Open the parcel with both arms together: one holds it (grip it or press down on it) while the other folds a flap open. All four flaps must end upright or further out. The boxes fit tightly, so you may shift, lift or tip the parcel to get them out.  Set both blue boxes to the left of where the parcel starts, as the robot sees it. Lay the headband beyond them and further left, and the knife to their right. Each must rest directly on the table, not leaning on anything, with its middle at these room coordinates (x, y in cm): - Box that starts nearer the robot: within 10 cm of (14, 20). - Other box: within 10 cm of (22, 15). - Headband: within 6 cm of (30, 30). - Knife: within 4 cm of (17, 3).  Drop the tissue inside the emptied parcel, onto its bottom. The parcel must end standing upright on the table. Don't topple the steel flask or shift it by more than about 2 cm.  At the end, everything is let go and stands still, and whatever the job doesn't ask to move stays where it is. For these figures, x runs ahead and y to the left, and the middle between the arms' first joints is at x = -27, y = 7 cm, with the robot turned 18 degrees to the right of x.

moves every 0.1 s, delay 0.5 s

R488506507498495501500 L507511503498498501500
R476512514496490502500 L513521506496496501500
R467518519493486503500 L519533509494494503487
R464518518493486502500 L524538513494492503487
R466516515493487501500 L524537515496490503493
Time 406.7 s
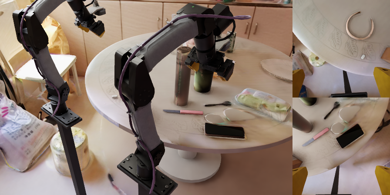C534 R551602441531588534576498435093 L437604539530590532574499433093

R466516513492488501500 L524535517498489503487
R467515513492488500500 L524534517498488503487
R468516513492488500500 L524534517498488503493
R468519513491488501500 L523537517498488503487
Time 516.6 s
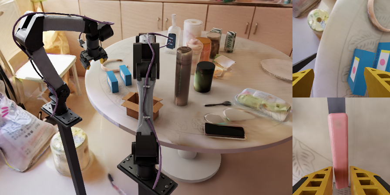C534 R496664516497600506597504476019 L432644535487592537580488558066

R505536510500500495490 L500502500
R505537509500500495490 L500502500
R505536507499500495490 L500502500
R505535506499500495490 L500502501
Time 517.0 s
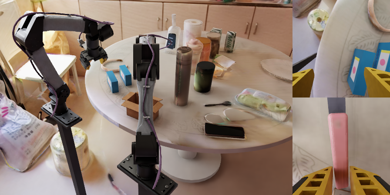C534 R496666518497600507596504474019 L432644535487592537580488558066

R505534505498500495490 L500502501
R505534504498500495490 L500502500
R505533504498500495490 L500502501
R505532504498500495490 L500502501
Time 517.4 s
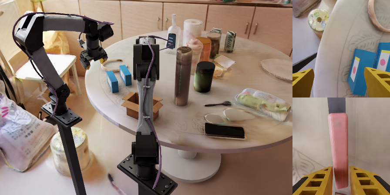C534 R496667519498600509596505474019 L432644535487592537580488558066

R505532504498500495490 L500502500
R505532504498499495490 L500502500
R505532504498499495490 L500502501
R505532504498499495490 L500502501
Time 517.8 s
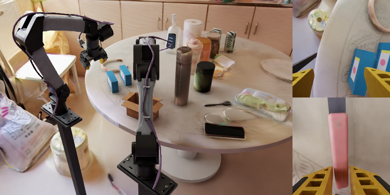C534 R496667519498600508596505473019 L432644535487592537580488558066

R505532504498499495490 L500502500
R505532504498499495490 L500502500
R504529503499499496490 L500502501
R503518503 L500502501
R502506504 L500502500
R502501504 L500502500
R501501503 L500502500
R501501502 L500502501
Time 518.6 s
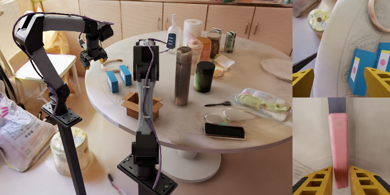C534 R497674519500600506596501473019 L432644535487592537580488558066

R501501502 L500502500
R502501502 L500502500
R501501502
R501501502 L500502500
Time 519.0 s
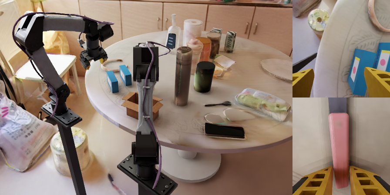C534 R497675519501600506596501474019 L432644535487592537580488558066

R502501502
R501501502
R501501502
R501501502
R501501502
R501501502
R501501502501500500522
R501501502501500500522
R501500502500500500515
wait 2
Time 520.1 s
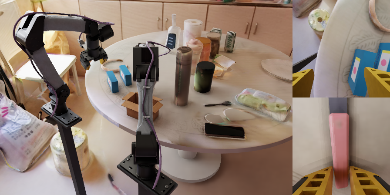C534 R497675519501600507596500474022 L432644535486592537580488559066

hold
R501486501
R500473501
R500455494500500500500
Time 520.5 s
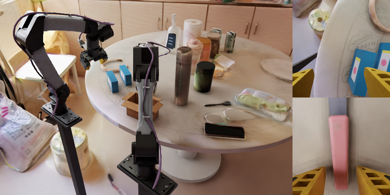C534 R497676520502600507596500474039 L432644535486592537580489559066

R500443485
R498437469499500500500
R497428460503500500500
R497438465504500500500
R497436466507500500500
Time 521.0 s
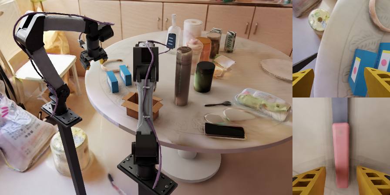C534 R497670522502599510596501474039 L432644535486592537580489559066

R497442465507500500500
R497453464505500500500
R497455472506501501500
R498465483505501501500
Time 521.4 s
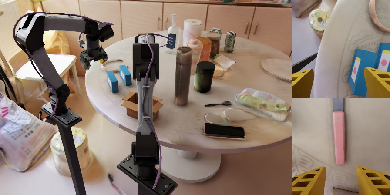C534 R497655514502599512597501474039 L432644535486592537580489559066

R498477487503501501500
R498485489
R498487489
R498486489
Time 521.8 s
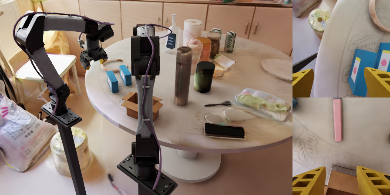C534 R496644507502599516597502475039 L432644535486592537580489559066

R498486489
R498485490
R498484490
R498484490
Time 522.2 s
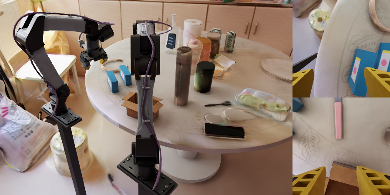C534 R496643506502599517597502475039 L432644535486592537580489559066

R498484490
R498484490
R498484490
R498484490
R498485492
R499489493
R499495495
R499500496
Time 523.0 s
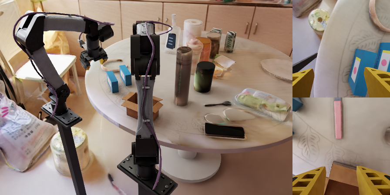C534 R496643506502599516597502475039 L432644535486592537580489559066

R499502497
R499501497
R499501497
R499501497
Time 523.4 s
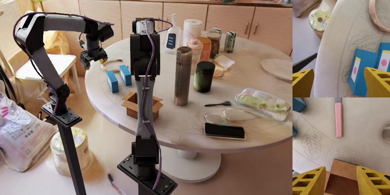C534 R496639504502598519597503474039 L432644535486592537580489559066

R499501498
R499501498
R499501498
R499501498
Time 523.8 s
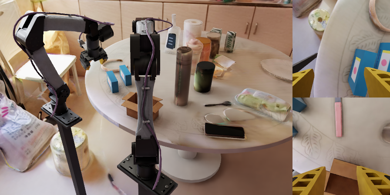C534 R496639504502598519597503474039 L432644535486592537580489559066

R499501498
R499501498
R499501498
R499501498
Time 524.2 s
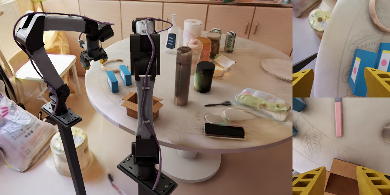C534 R496639504502598519596503474039 L432644535486592537580489559066

R499501498
hold
hold
hold
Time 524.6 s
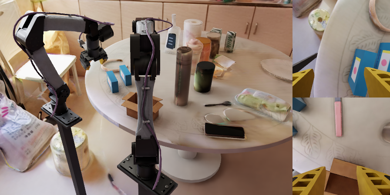C534 R496639504502598519596503474039 L432644535486592537580489559066

done
